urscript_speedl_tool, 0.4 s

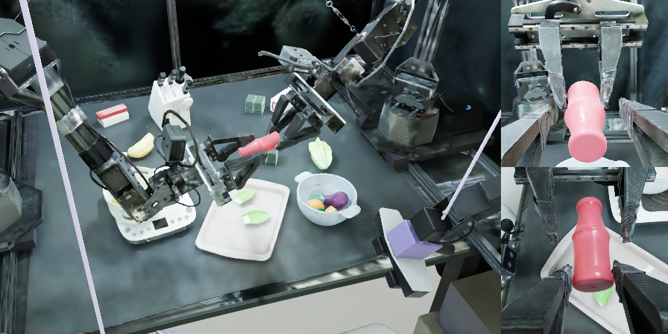R 44 529 737, -72 63 -31, -39 0 92, 28. L 8 533 721, 87 -33 36, 38 -2 -93, 46. Camera 744, 0 62 78, 100 0 0

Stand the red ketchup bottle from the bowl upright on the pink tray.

speedl(in_tool([0.000, 0.000, 0.000, 0.00, 0.00, 0.00]), a=5) # right
rq_move(254) # right
speedl(in_tool([-0.001, -0.001, 0.000, 0.00, 0.00, 0.00]), a=5) # left
rq_move(79) # left
